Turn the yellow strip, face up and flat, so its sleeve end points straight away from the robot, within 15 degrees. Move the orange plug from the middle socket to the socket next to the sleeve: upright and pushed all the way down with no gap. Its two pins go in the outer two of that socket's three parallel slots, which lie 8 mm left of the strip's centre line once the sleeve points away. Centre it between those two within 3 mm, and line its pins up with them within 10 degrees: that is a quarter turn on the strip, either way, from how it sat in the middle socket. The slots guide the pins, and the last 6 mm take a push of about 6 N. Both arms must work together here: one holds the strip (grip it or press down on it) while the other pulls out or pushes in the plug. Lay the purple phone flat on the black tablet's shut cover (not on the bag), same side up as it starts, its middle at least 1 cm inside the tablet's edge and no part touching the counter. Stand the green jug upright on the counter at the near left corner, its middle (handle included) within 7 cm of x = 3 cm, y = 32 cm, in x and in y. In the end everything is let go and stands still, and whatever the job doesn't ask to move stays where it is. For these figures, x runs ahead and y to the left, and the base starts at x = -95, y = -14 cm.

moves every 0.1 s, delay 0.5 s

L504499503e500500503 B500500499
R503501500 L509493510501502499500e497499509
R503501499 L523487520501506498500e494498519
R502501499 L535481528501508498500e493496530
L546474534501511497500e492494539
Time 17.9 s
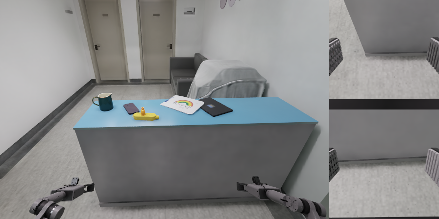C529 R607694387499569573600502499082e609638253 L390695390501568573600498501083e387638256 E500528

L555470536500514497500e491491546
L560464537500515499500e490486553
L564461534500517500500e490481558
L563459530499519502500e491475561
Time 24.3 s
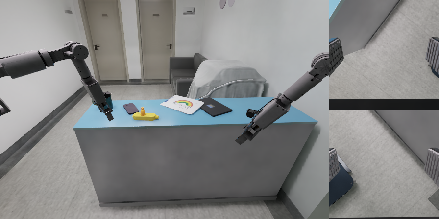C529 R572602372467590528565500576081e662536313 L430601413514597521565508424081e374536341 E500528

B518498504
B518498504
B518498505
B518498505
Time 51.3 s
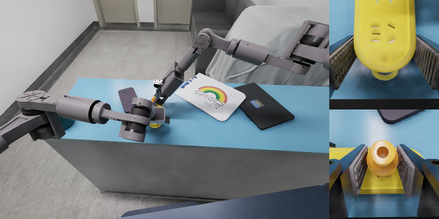C549 R485629371449586504506499600029e597564350 L487638353503586550600500494057e413576320 E492548

hold
hold
hold
hold
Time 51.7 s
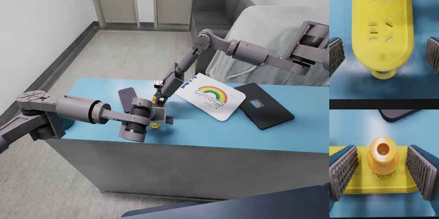C549 R485630371450586504506499600051e597564350 L488638353503586550600501492080e413576320 E492548

R500487500 L499488498
R500475500 L499476496
R499467501 L496467498499500498500
R499465501 L491464500498499495500e485477510
R496470505496506502500 L476470512494497487500e452487509
R493476510492511503500 L463478524492495481500
R489487514488517505500 L452484529490492479500
R487496517484521506500 L451485528489492478500
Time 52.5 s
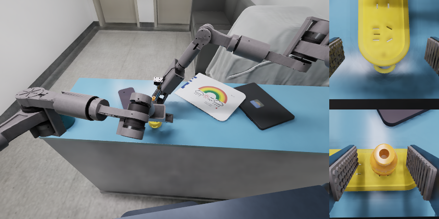C549 R485624371450587503506500600051e597562351 L487632351503587550600500493080e412573321 E492548

R485500519483522506500 L450489531489492478500
R484503519483522506500 L450493532489493479500
R482508521483522507500 L451501533490493480500
R481512523483523507500 L453507534491493481500
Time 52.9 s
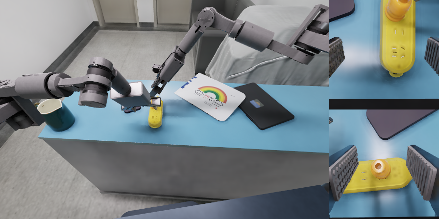C549 R483613374448585502518508598051e595557352 L477620357520589542598479498080e392570322 E492548

R481518524484521506500 L459515529492494485500
R480522524485518505500 L466516527493495488500
R485518518489513503500 L477514519495497492500
R489512511493509502500 L484510513497497494500
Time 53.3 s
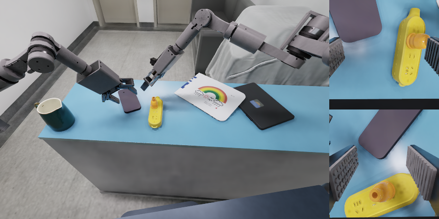C549 R477613382440580500546534582051e591560351 L458616370545584530586450512080e364576314 E492548

R494506505497504501500 L493505506499499497500
R498501501 L498502501
hold
hold
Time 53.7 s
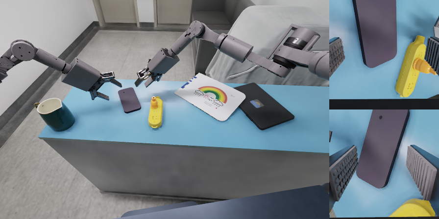C549 R469620393434575502563555555051e584566350 L443622382559577524573436524080e353581306 E492548

hold
hold
R498511498500499501473 L503510500500499500460
R496521497500499501473 L507521500500498500460
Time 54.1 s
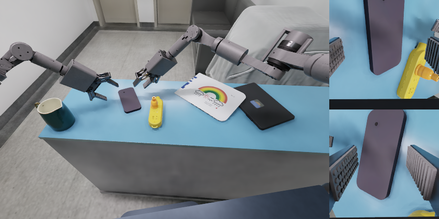C549 R467622395433574502565558549051e581568349 L440624384562575524570434527080e353583304 E492548

R495522496499500500481 L507523499499498500460
R494518496 L507520500499499500471
R493517497500500500505 L507517502500500500491
R493517497 L507517502
R493512496 L506512502
R494508497 L506508501
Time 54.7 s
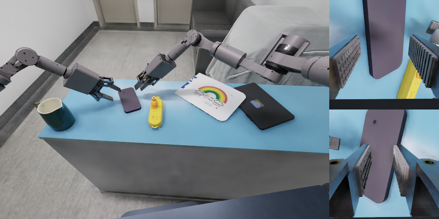C549 R466626394432573502564559550023e580570348 L442627384562574525569433527051e353585304 E492548

R494504497 L505504502
R494501497 L506502502
R495498498 L506498503
R495497498 L505496502
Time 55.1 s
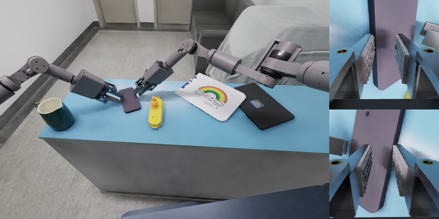C549 R463634393432573501564559549022e577574346 L445635385562574525569433528022e356589303 E492548

R496498498 L503498501
R498498498 L502499501
R498499498
R498499499
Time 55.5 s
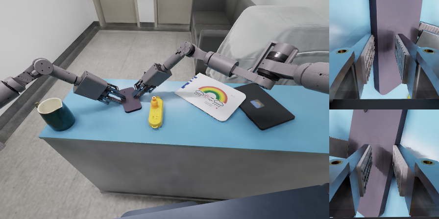C549 R462636393432574502565558549022e575574346 L446637386562574525569433528022e358589304 E492548

R498499499
R499500498
R499500498
R498499498
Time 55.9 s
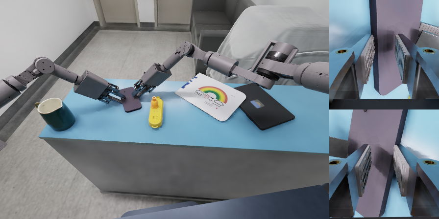C549 R462636393433574503565557549023e575574346 L446637386561575525570434528022e359589304 E492548

R498499499
R498488498 L502488500
R496476497 L503477501
R497467499 L503468502
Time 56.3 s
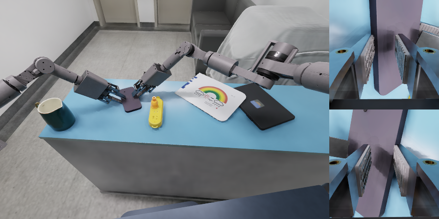C549 R462636393433574503565557549023e575574346 L446637386561575525570434529022e359589305 E492548

R498463499 L503463502
R501462496 L505462498
R504463493 L508462495
R508467490 L512466491
R510470487 L514469489
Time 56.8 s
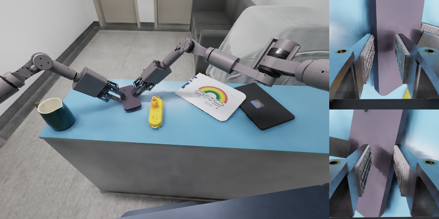C549 R462631393434575502566557549024e575571347 L447632386560576524570435529023e359586306 E492548

R508477488 L512476491
R506483491 L509481494
R502491495 L505489497
R499496497 L503495499
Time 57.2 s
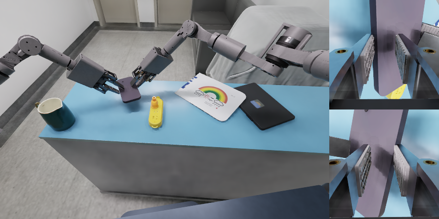C549 R464616391434575502566557549024e579565349 L449617384560576524570435529023e358580309 E492548

R498498498 L502498500
R498499498 L502498501
R499499498 L502498501
R498498498 L502498500
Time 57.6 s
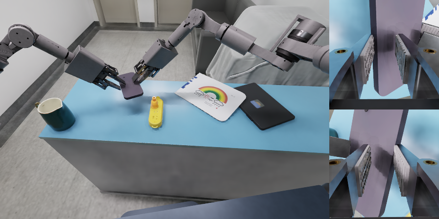C549 R467608387434575503566557549024e585561351 L452609381560576525571435529023e358577311 E492548

R498498498 L502498500
R498499498 L502498501
R498499498 L502498500 B502495496
R498499498 L501498500 B503491491
R498498497 L502498500 B504486488
R498498497 L502498501 B505483486
R498499498 L502498501 B505482485
R498499498 L502498500 B505482485
R498499498 L502498500 B505482485
R498499498 L502498500 B505482485
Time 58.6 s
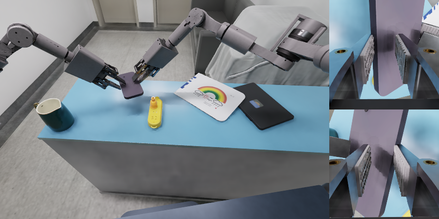C549 R467608387434575502566557549024e585561351 L452609380560576525571435529023e358577311 E492548

R498499498 L502498501 B505482485
R498498498 L502498501 B505482485
R498498498 L502498500 B504483485
R498499498 L502498500 B504483485
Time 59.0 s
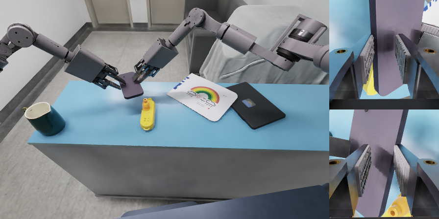C549 R467608387434575503566557549024e585561351 L452609380560576525571435529023e358577311 E492548

R498499498 L502498500 B504483485
R498498498 L502498500 B505482485
R498498498 L502498501 B505482485
R498499498 L501498501 B505482485
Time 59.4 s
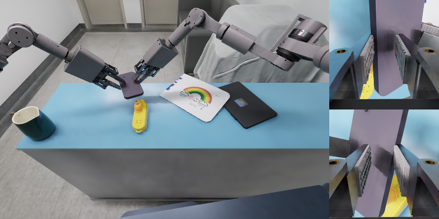C549 R467608387434575503566557549024e585561351 L452609381560576525571435529023e358577311 E492548

R498499497 L502498500 B505482485
R498499497 L502498500 B505482485
R499498498 L502498500 B505482485
R498498498 L502498500 B505483485
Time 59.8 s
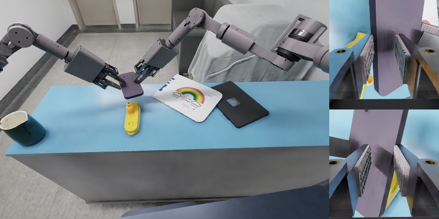C549 R467608387434575503566557549024e585561351 L452609380560576525571435529023e358577311 E492548

R498499498 L502498501 B505483485
R498499498 L502498501 B505483485
R498498498 L501498500 B505482485
R498498498 L501498500 B505482485
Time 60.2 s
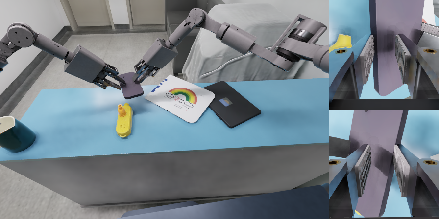C549 R467608387434575503566557549024e585561351 L452609380560576525571435529023e358577311 E492548

R498499498 L502498501 B505482485
R498499498 L502498501 B505482485
R498498498 L502498500 B504482485
R498498498 L502498500 B504482485
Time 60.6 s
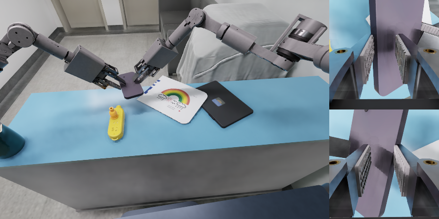C549 R467608387434575503566557549024e585561351 L452609380560576525571435529023e358577311 E492548

R498499498 L502498501 B504483485
R499499498 L502498501 B505483485
R498499498 L502498500 B505483485
R498498498 L502498500 B505482485
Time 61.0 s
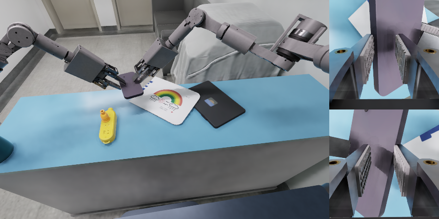C549 R467608387434575503566557549024e585561351 L452609380560576525571435529023e358577311 E492548

R498498498 L502498500 B505482485
R498499498 L502498500 B505482485
R498499498 L502498501 B505482485
R498498497 L502498501 B504487489
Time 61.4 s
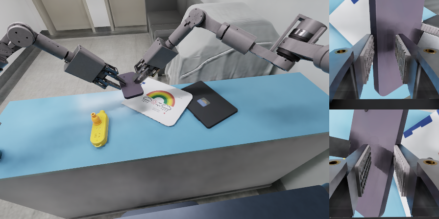C549 R467608387434575503566557549024e585561351 L452609381560576525571435529023e358577311 E492548

R498498498 L502498500 B503492494
R498499498 L501498500
R498499498 L501498500
R498499498 L502498500
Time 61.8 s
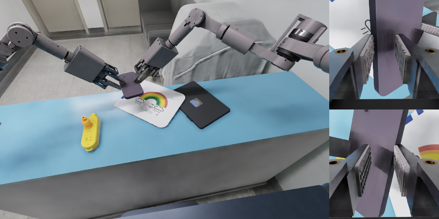C549 R467608387434575503566557549024e585561351 L452609380560576525571435529023e358577311 E492548

R498498497 L502498501
R511498497 L514498500
R523499497 L526498499
R536500497 L539498497
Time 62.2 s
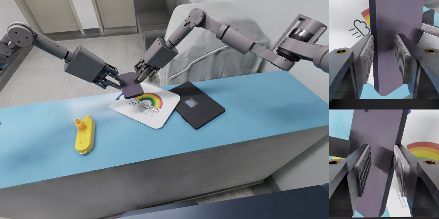C549 R467608387434575503566557549024e585561351 L452609380560576525570435529023e358577311 E492548

R544499496 L548498497
R551500497 L554498497
R554500497 L557497496
R555501496 L558498496
R555503496 L557500496501501499500
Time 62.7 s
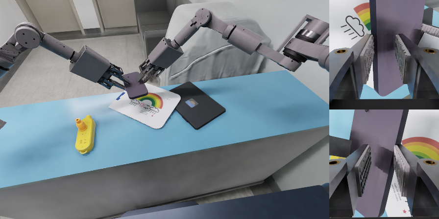C549 R472608387434575503566557549024e590562351 L457609380560576525570435529023e361577313 E492548

R554507496499503500500 L557504496501504498500
R553510495499506500500 L556507497500506498500
R553515494500508500500 L554511498500507499500
R553519493500509500500 L553515498500508499500
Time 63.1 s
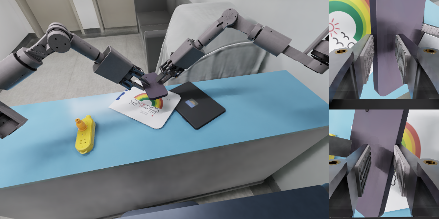C549 R493608385434575502566557549024e610562349 L477609379560576525570435529023e375576318 E492548

R551522492499510500500 L551518498500510499500
R549524492498511500500 L549519499500511499500e544488500
R540523493499509499500 L540518499500508499500e538488499
R531521494499508499500 L532516500500506499500
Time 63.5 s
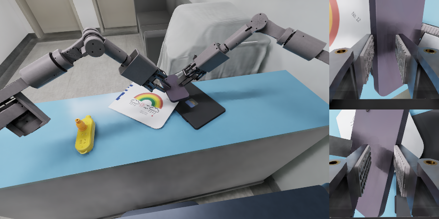C549 R518611383434575506568557546024e634562341 L502612378562575522571434524023e394575321 E492548

R519518495499505500500 L522514499500504499500
R511517496 L514512499499502499500
R506515497499501500500 L508512499
R504514498 L506512499500501499500
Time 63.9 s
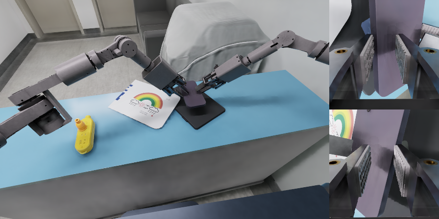C549 R536618381435574515573557537024e651559330 L520620378565575514573434514023e410573322 E492548

R502514498 L503513499e499500500
R501514498 L501513499e497499501
R499508499 L499507501
R498502499
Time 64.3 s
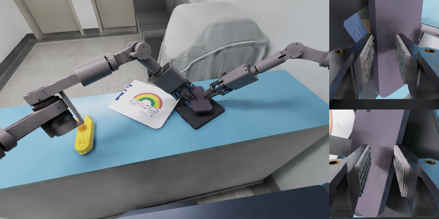C549 R545626380436575519576557530024e658558323 L529627378566574509574433509023e421572320 E492548

hold
hold
hold
R499499499
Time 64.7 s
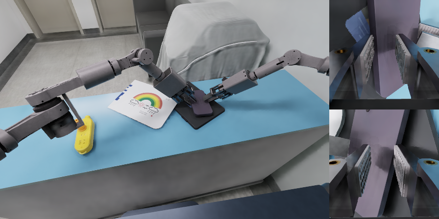C549 R547632379436575519576557530024e659561322 L530632377567574508573432508023e422572319 E492548

hold
R498500499
R500500499500500501540 L499500499500500499540
R503500499500500501540 L497500499500500499540
R505499500500500500540 L495498499500500500540
R507497501500500499527 L492497499500500500528
R507489501500500500515 L493489499500500500516
R506483502500500500508 L493483500500499500508e486486507
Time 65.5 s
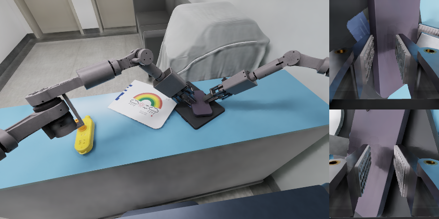C549 R546632379436575519576557530024e659561322 L530633377567574508573432508023e422572319 E492548

R506474502 L494473500e484480509
R506467502 L491468501
R506469502 L494469501
R505474501 L496473501
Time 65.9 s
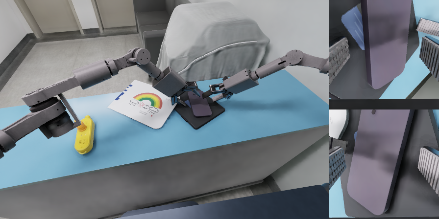C549 R547629379435573519575559530075e660559321 L530630376569572508572431508075e419572320 E492548

R503487501 L497486500
R501497501 L499496500
hold
hold
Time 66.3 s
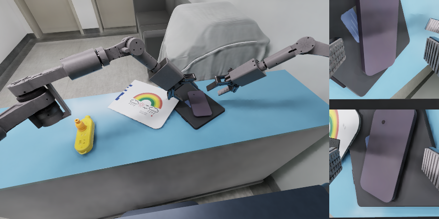C549 R550618379435574519575559530078e662552321 L527619376568573509572431508079e414566323 E492548

hold
hold
hold
hold
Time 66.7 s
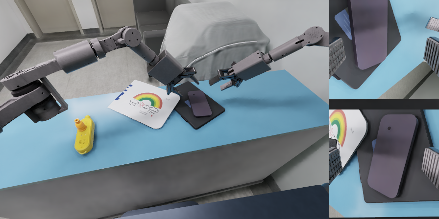C549 R551613380435573519575558531078e663547320 L526613376569572509572431508079e412563324 E492548

hold
hold
hold
hold
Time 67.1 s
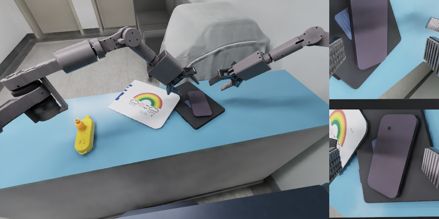C549 R551613380435573519575558531078e663547320 L526613376569572509572431508079e412563324 E492548

hold
hold
hold
hold
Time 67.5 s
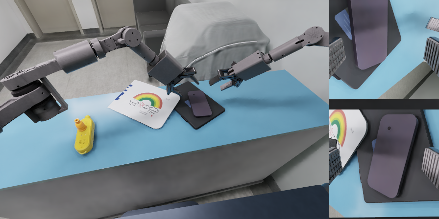C549 R551613380435573519575558531078e663547320 L526613376569572509572431508079e412563324 E492548

done
